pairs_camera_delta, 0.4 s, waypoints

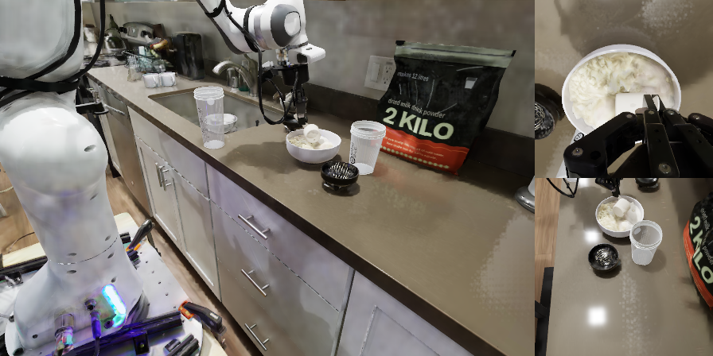R 103 -174 886, 18 84 50, -1 -51 86, 3. Camera 415, 0 -86 -51

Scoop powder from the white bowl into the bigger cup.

position x=+2 y=-1 z=+3 rotation rx=-0.1 ry=+0.4 rz=+0.2 grip=-3
